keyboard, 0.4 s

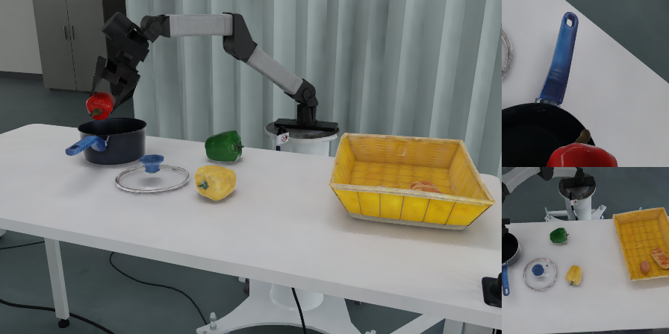R -384 297 1312, -36 62 -70, -86 -51 -1, 58. Camera 441, 0 34 94, 100 0 0

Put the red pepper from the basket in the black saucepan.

> a1 f4 w1 x8
